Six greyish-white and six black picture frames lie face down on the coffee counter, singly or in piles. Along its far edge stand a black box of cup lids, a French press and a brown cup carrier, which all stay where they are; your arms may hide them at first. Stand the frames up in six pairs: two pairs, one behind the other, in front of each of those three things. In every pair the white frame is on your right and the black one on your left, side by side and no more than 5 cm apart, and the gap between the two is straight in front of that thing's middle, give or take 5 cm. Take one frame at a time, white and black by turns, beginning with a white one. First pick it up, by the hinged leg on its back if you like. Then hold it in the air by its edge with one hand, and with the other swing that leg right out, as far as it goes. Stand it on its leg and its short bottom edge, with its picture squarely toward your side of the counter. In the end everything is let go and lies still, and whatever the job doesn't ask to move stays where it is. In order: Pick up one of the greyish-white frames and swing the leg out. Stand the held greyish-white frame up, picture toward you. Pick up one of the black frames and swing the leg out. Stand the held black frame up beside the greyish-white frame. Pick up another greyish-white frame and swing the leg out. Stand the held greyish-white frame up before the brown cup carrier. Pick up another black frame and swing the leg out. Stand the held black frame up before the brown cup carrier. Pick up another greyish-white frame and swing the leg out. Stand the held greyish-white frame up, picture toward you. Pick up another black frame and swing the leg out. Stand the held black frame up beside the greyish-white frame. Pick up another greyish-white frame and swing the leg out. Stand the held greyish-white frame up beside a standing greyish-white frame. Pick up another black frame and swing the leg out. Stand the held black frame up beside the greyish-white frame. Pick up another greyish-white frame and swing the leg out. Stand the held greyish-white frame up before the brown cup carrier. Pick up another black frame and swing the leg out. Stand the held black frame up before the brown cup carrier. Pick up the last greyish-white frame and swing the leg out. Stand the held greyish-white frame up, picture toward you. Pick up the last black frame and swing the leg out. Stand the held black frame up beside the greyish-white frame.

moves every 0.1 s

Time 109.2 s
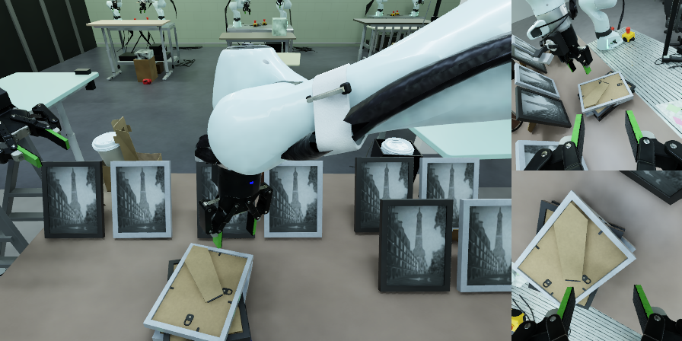C533 R487613356492600495584509553072e588517293 L411569367587537467459515410053e401513291

R451511488504509491500
R462508492503507493500
R481503497502504496500
R491501499
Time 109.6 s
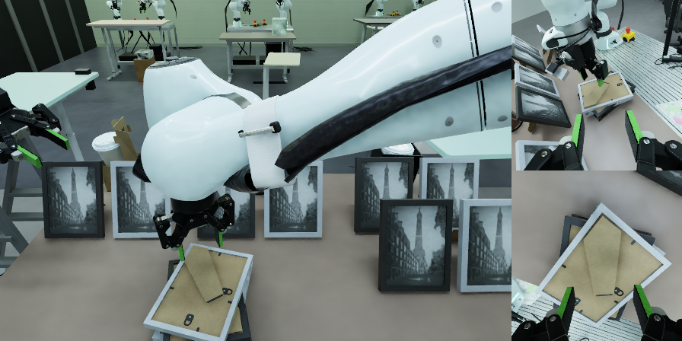C533 R474616353500600499589501546072e576524297 L411569367587537467459515410053e401513291

hold
hold
hold
hold
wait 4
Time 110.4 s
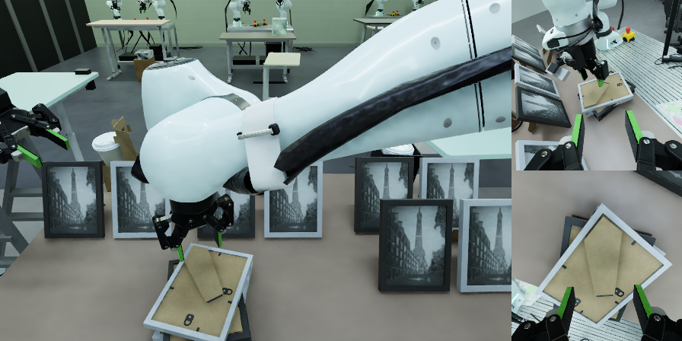C533 R474616353500600499589500546072e576524297 L411569367587537467459515410053e401513291

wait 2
R500506500
R500512500
R500525501
R499533501499501499500
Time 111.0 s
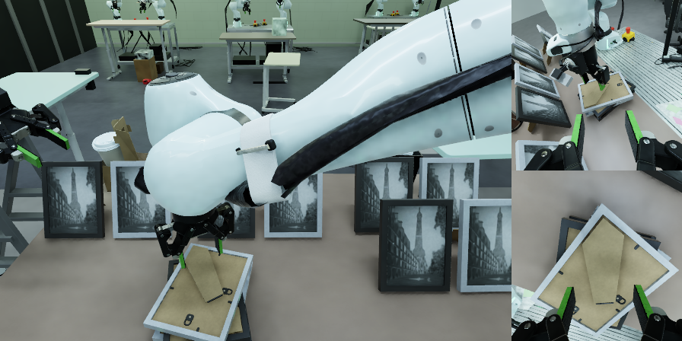C533 R474623353500600499589500546072e575525298 L411569367587537467459515410053e401513291

R499534501
R499529501
R500516501
R501509500
